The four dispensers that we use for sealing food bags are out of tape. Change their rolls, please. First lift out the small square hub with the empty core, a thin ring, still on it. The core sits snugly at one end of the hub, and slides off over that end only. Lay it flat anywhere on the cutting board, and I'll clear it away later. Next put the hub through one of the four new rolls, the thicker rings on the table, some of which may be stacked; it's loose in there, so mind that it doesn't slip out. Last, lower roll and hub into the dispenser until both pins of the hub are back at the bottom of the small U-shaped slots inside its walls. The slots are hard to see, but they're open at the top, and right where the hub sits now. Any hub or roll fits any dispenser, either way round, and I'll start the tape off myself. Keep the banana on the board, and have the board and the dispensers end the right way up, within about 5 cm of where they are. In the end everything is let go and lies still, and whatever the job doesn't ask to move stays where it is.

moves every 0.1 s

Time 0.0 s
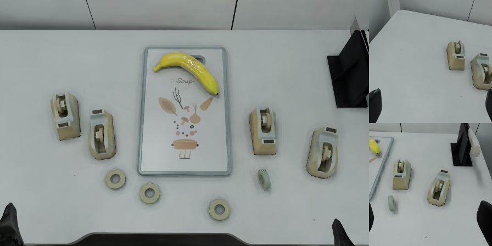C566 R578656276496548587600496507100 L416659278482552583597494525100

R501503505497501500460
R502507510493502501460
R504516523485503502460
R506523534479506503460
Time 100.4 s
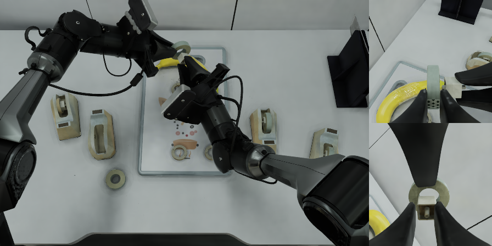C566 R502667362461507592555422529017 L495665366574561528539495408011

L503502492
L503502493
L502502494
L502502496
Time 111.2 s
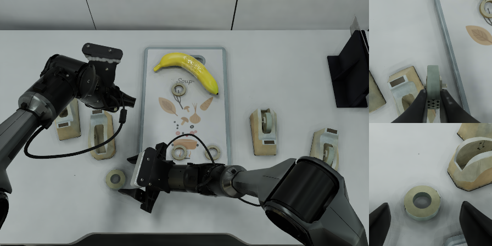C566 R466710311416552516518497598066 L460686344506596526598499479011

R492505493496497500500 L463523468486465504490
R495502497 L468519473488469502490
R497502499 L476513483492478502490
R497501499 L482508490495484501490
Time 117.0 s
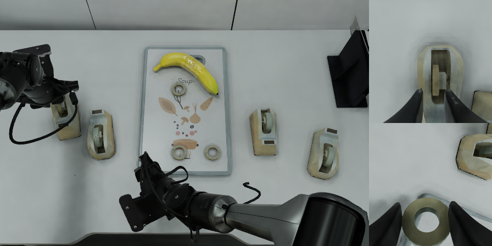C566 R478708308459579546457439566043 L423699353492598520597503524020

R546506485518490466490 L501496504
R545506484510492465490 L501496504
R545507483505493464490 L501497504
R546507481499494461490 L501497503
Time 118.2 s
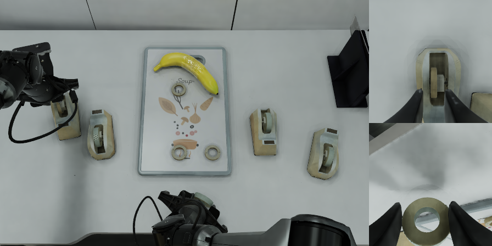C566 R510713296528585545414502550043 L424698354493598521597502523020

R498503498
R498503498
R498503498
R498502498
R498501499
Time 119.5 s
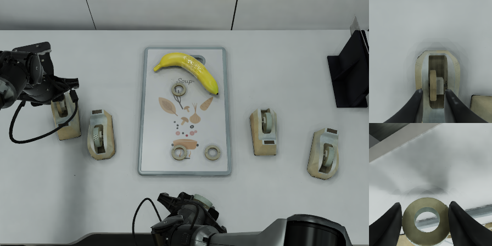C566 R509715295528585544413503550043 L424698355493597522597502523020

R499511501 L500524500
R500507501 L500520497
R500504502 L500514497
R501501502 L500508497
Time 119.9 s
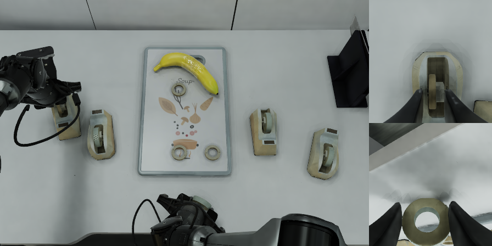C566 R509717295528586543413503550043 L424703355493597522597501523020

R501501502 L500506497
R501501502 L500506497
R501501502 L500506497
R502501501 L499506497499499500481
R502501500 L499504498500499500481
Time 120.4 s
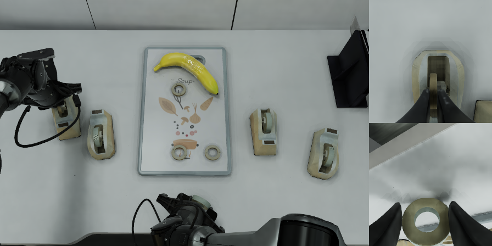C566 R509717295527585544413502550043 L424704355493597522597501523006

R502501500 L500502499500499500495
R502501500 L500502499500500500495
R502501499 L500502499500500500495
R502501499 L500502499
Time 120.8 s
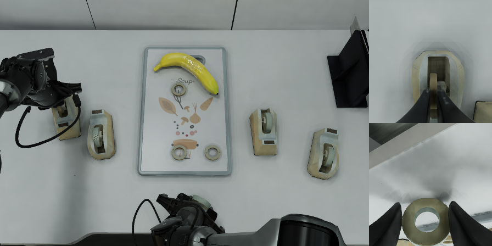C566 R509717295527585545413502549043 L424704355493597522597501524006

L500502499
L500502499
hold
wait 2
R501501499500501499522
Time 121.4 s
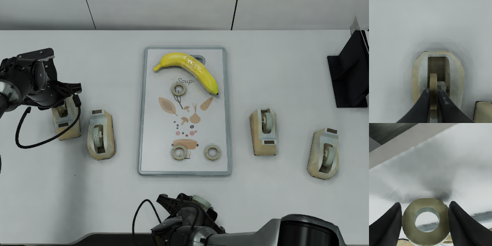C566 R509717295527585545413502549044 L424704355493597522597501524006

R501501499500501500522
R501500499500501500519
R498499500
R497498501
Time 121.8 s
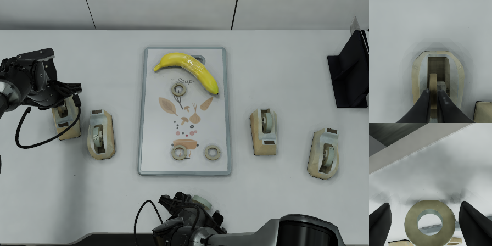C566 R510718295529585544413503550064 L424704355493597522597501524006

R497498501
R497498501
R496492499 L500494499
R495485497 L500487499
R494472493 L500475498
R493461490 L500464499
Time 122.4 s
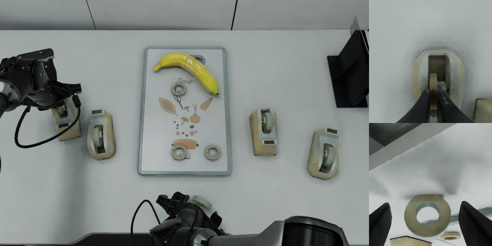C566 R508714293528585544414502551064 L424703354493598520597502524006

R483460505500499511500 L508453503503504500495
R475464520501499522500 L517447509508507500495
R466474539501500534500 L539446515516517499495
R461481551501500541500 L560446520523525498495
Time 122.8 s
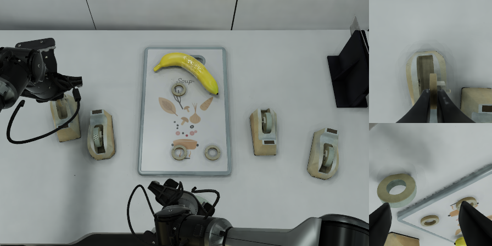C566 R500703299507590544417481552064 L430691355495596527599501514006

R461489556501500543500 L574450522528530497495
R464494556500500542500 L579455522529531496495
R467496555499500541472 L568462519526526497495
R468496554498499541472 L556466516522521497495
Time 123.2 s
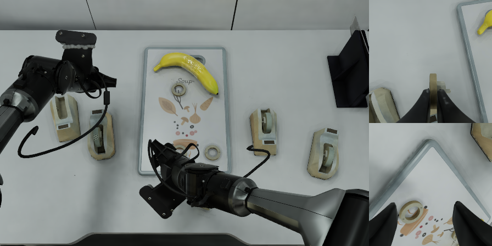C566 R488701319466583544436445554045 L452683360510586549598499482006

R470496555495499541484 L537471512516513498495
R472494555492499542500 L524475508512508498495
R474486556489499543500 L513478506509504498495
R474477557487499543500 L508480504507502498495
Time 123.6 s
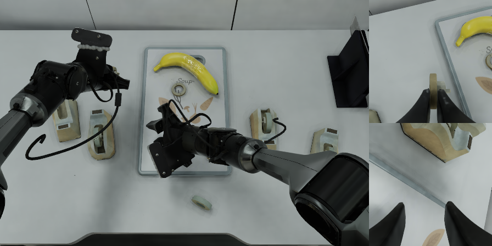C566 R481701338433563539468428562036 L459681361515582555596500473006

R478468554484498543500 L506481504505502498495
R482464550482498542500 L505481504505501498495
R486459543481499541500 L505480504505501498495
R488456538480500540500 L505481504505501498495
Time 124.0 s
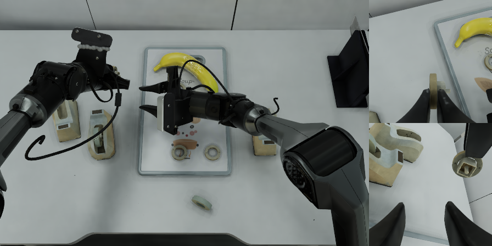C566 R475691356411533531502435576036 L459680361516581556596500472006

R487458527481500536500 L504483504504501498495
R486460520483500533500 L504487504503501499495
R487469512487500525500 L502492503
R489476508491500518500 L501497501
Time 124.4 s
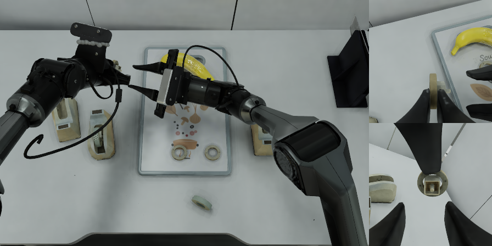C566 R471682363405509529522454586036 L460677362518579558596499472006

R493484504496500511500
R496489501499499506500
R498491499500499504500
R498492499501499503500
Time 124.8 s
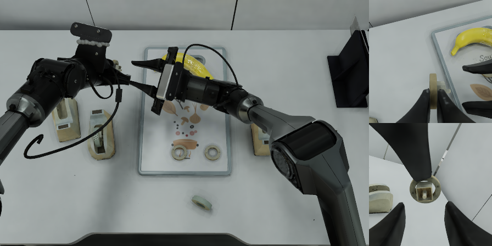C566 R470681364405504530525458587036 L461676362518579558596499472006

R498492499
R499492499
R499494499
R499496499
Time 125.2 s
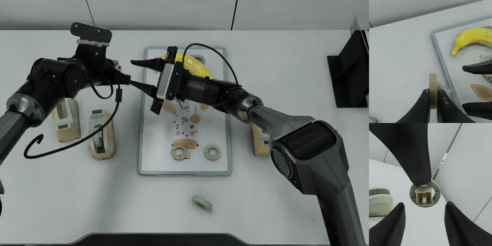C566 R470680364404503529525458587036 L461676362518579559596499472006

R500497500
hold
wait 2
R497500501501500500500
R493502502502499500500
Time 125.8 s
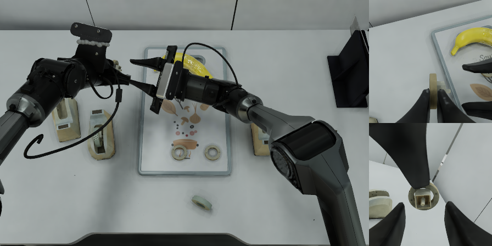C566 R469679364404501529525458587036 L461676362518579558596499472006

R488503503503499500500
R486507503
R486507503
R488507503
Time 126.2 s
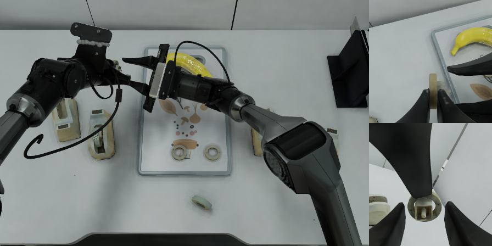C566 R465678364404499527524455586036 L461676362518579558596499472006

R493506504
R497506503
R500507503
R500507503
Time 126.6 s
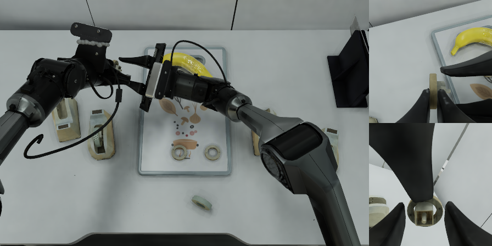C566 R464678365404499527524454586036 L461676362518579558596499472006

R500507502
R501506502
R500505502499500498464
R500504501499500499464
